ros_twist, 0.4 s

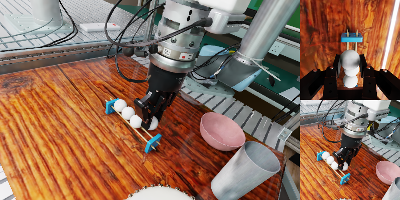R 500 92 82, 0 0 -100, 100 1 0, 36. Camera 753 242 364, -66 -45 -60, -67 71 21

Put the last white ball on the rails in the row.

twist: {linear: {x: -0.002, y: -0.006, z: -0.025}, angular: {x: 0.00, y: 0.00, z: 0.00}}
gripper: {position: 0.037}
